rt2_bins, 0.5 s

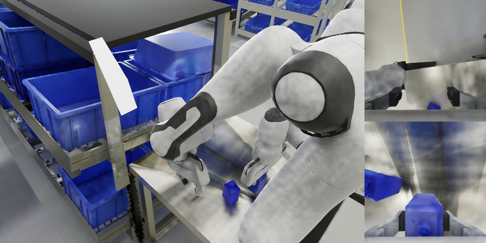R 176 53 84, 0 2 -100, -1 -100 -2, 46. L 279 300 155, -42 7 -90, 89 -16 -43, 72. Camera -106 695 843, 58 -54 -61, -68 -73 0

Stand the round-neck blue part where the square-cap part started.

0 128 127 128 128 128 128 254 128 128 128 128 128 128 19
